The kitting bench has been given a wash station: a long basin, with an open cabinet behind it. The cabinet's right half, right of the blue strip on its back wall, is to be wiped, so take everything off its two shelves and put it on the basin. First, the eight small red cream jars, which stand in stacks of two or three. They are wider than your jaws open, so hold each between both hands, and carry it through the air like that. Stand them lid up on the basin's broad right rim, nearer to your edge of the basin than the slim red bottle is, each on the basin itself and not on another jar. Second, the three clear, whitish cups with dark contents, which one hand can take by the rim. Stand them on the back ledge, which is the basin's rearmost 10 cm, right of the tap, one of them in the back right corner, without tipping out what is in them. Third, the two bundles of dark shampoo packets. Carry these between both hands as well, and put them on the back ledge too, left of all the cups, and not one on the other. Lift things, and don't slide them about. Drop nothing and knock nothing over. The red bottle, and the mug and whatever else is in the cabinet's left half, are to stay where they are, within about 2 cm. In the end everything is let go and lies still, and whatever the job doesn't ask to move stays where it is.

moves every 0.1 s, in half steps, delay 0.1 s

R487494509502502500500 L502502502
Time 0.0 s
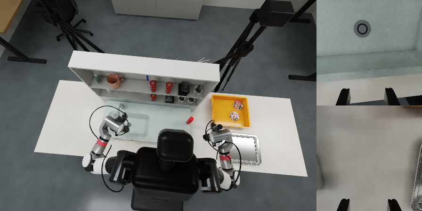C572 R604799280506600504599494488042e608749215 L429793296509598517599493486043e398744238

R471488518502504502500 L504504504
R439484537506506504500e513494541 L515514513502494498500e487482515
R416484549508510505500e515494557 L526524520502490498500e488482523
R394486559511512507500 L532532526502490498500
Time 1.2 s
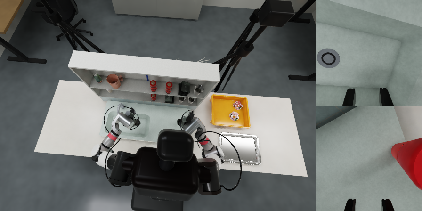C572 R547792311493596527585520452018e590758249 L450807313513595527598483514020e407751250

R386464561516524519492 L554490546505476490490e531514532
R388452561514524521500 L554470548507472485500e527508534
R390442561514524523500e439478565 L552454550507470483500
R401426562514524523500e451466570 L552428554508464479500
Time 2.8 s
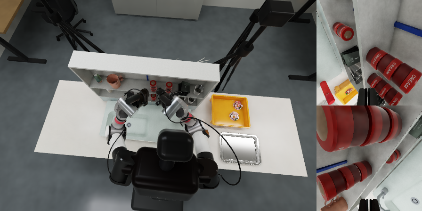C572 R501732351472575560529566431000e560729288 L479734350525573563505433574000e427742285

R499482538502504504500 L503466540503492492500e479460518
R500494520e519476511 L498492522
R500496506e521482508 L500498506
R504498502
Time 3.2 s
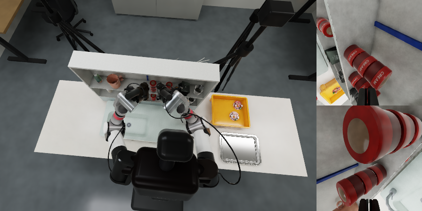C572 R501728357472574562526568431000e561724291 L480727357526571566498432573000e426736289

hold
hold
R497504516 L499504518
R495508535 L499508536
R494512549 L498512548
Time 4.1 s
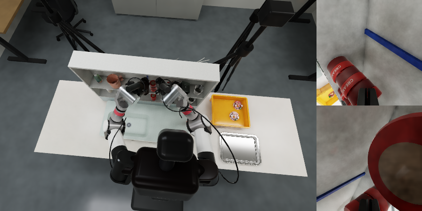C572 R499731368472574562526568431000e560718293 L480730368525571566497432573000e427733291

R480502504 L519500507
R488500501 L512500503
R490500499 L510500499
R488492497 L508492497
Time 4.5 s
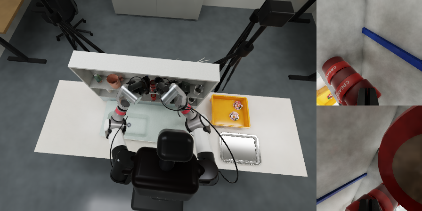C572 R498731369473574562525568431000e558716293 L482730369524571566497432573000e428732292

R488486495 L508486497
R490482495e506480506 L508482497
R488482495e508478505 L508482497
R490486497 L510486497
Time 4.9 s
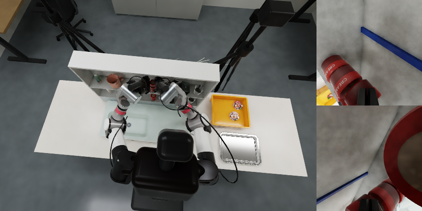C572 R498729369473574562526567430000e558714293 L482728369524571566497432574000e428731293

R490492497 L508492497e494492502
R488496497 L508496497e494494500
R488496497 L508496497
R490498497 L508498497
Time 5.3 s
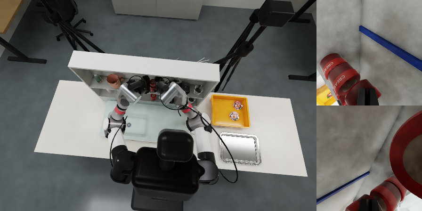C572 R498728369473574562526567431000e559713294 L482727369524571566497432574000e427730293

R490498497 L508498497
R490498497 L508498497
R490498497 L508498497
R490498497 L508498497
R490498497 L508498497
R490498497 L508498497
R490498497 L508498497
R490498497 L508498497
R488498479 L506498479
R489498461 L507498461
R488506429500490502500 L506506427500498498500
R488514405500486502500 L506514401500494498500
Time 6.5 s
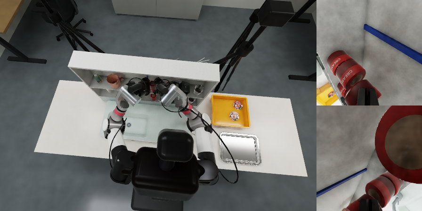C572 R498728364473574562526567431000e561716293 L482727364524571566496433574000e426732291

R492546398500480502500 L509544391502488500500e460536455
R496572400500476502500 L516568392502482500500e462540449
R506602419498474500500e567572459 L523598408500482500500
R507616437498472500500e570572448 L526612426500482500500
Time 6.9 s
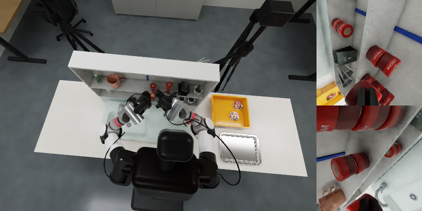C572 R498738345465573558534568435000e571728288 L482738344514571569485432572000e420740282

R512628453498474500500 L531624441498484498500
R513630463498478502500 L532626453498486498500
R511632463498486502500 L531628457500492498500
R511634461498492500500 L529630460498498498500
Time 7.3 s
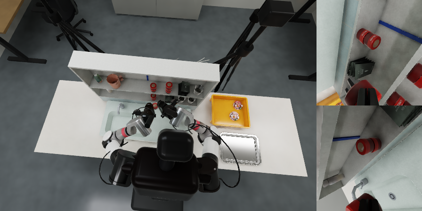C572 R502763338456573552544568442000e583742276 L486763333504570571476432569000e421753268

R493622438496494500500e506568421 L511622441
R480610421e491568416 L496608424
R465608416 L482610423
R464612423 L480614429e477506393
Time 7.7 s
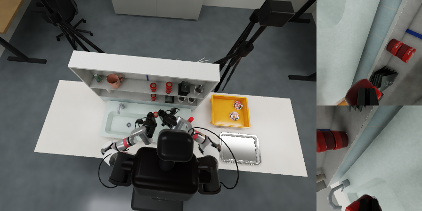C572 R502788327456574551546568443000e585754261 L486787322504570571474432569000e418759251

R469606442 L486606447e493506414
R477596460 L493596464
R484564479e481520463 L501564484
R489540487e484514475 L505540492
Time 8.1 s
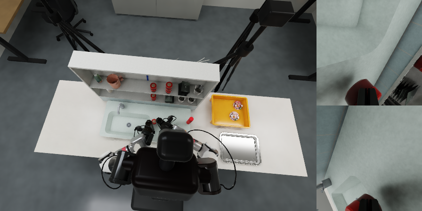C572 R498809318455574550546567442000e582760250 L482808313503571570475433569000e416760236

R492520495 L508520499
R492516495 L508514499
R490508497 L508506499
R492502495 L508500497
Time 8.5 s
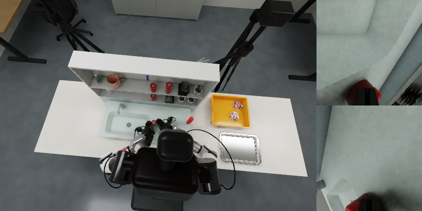C572 R498814317455574550546567442000e581762247 L482813313503571570475433570000e417760235

R498496496 L502496496
R504496500 L496494494
R512496503 L487494493
R519498507 L481496493
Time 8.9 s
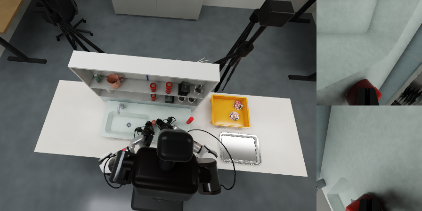C572 R498813317454574549546568442000e581762248 L482812312505571570475433570000e416760234

R515498507 L486500495
R508500503 L494500498
R504500502
R504502502
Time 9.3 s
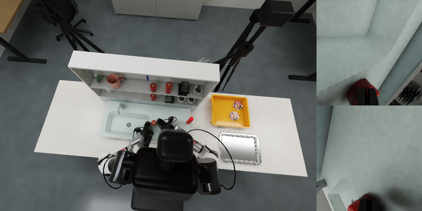C572 R500813317454573549546568442000e583761248 L480812311505571570475433570000e414759233

R504502502
R504502502
R504502502
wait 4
R500482500 L500482500
R500464500 L500466500
R502426506500504502500 L504430506502504502500
R507400509500510504500 L509402511502508502500
R524386528501516508500 L531388534502514502500
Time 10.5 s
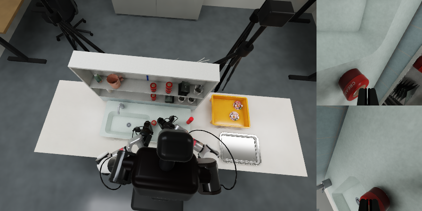C572 R501803318455574550545567441000e584760250 L480802311505572570476433570000e412757237

R543388541497520508500 L548390552500518504500e527508588
R557390560497524510500e502486528 L560392569502520504500e547508607
R557392566499526512500e496488528 L562398577502522504500
R553394566499528512500 L557394580502524504500
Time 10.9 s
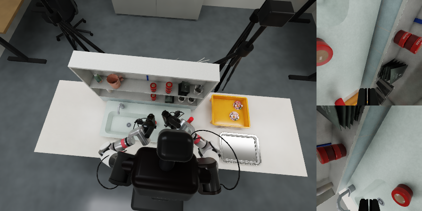C572 R511781327460573555531568433000e586757255 L490781321512573567489434574000e416756254

R545390565499528514500 L550390578502524504500
R537384563499528514500 L544386577504524506500
R533380562499528514500 L540384573504524506500e548446595
R529378560501524514500 L534382570504522504500e547440585
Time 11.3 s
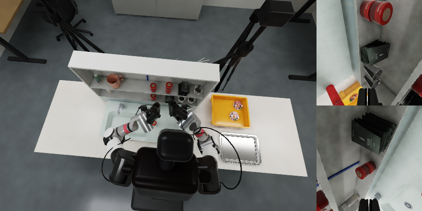C572 R522759341466571562510568428000e584751266 L499760336521574564506433574000e425747278

R527378558501522514500 L533380566502520502500
R522386552501520512500 L527388560502516502500
R518394547501516510500 L524396554504512502500
R511424531500508506500 L517426539502508502500
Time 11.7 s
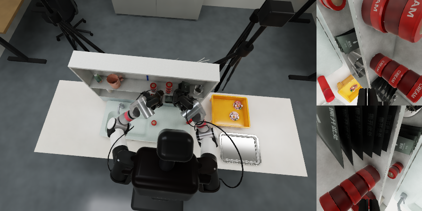C572 R528735352471568567492568427000e580740279 L505737349528574562517433572000e433734293

R506448522500504504500 L512448527502506500500
R503476510e515470513 L507476513e499472512
R500490502e516482505 L504492504e492482505
hold
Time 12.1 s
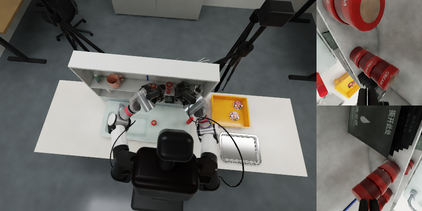C572 R530726356471567568488568428000e579732284 L507728353530573561520432571000e436727298

R496500498
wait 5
R497504516 L499504518
R497508534 L501508534
R496512546 L502512546
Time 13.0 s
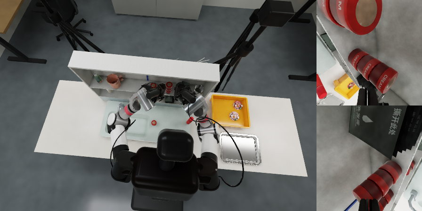C572 R529727358471567568488568428000e580731285 L507729356530573562520432571000e436726298

R494514553 L504512552
R491510537e499484508 L509508535
R487504517e501486508 L515504515
R487500509 L519502507
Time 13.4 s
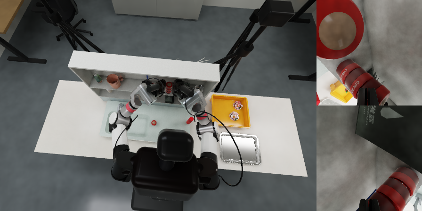C572 R527729366471567568488568428000e578729286 L508731364530573561520432571000e438725299

R486502505 L518502505
R490502503 L512500501
R490502499 L512500497
R490494499 L510494495
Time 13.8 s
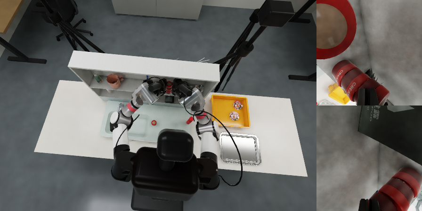C572 R526729368472567569488568428000e577728287 L510731366529573562520432571000e440724300

R490488499 L510488495
R490484497 L510482495
R490482497 L510480495
R490486499 L510486495
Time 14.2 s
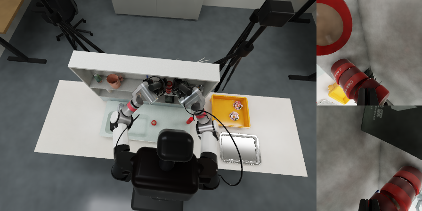C572 R526727368473568568488568428000e577727288 L510729366528573562520432571000e441723300

R492492499 L512494495
R492496499 L511498493
R492496499 L511498493
R492496499 L511498493
R492496499 L511498493
R492496499 L511498493
R492496499 L511498493
R492496499 L511498493
R492496499 L511498493
R492496499 L511498493
R492496499 L511498493
R492496499 L511498493
R490496481 L510498475
R491496463 L509498457
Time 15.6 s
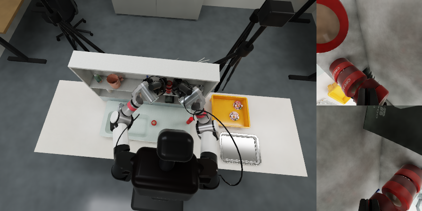C572 R526727367473568568488568428000e577727288 L510728365528573562519432571000e440723300

R490506429 L510508425
R490514402 L510518399
R498548396 L515550390
R504574399e559556439 L524578394
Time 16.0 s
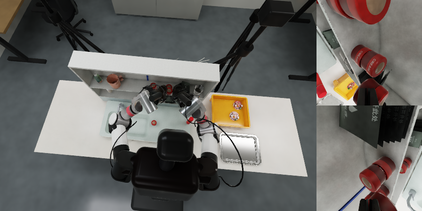C572 R526729351473568568487568428000e581733283 L510731350528573562519432571000e437728297

R513604417500504500500e562558427 L531606411498512500500e475560460
R517614434500510500500 L535616431498518500500e474562452
R515620443500518502500 L534624447498526500500
R518624448500526502500 L535626457498534498500
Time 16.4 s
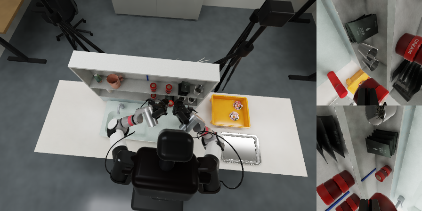C572 R531750336479567571482568429000e590746268 L514752335532573561525432569000e431740289

R512624447500528502500 L531628459496536498500
R507622441498530502500 L529626458496536498500
R504610425498526502500 L525614438496532498500e488544445
R501598412500522502500e477544383 L522600420498528498500e491544443
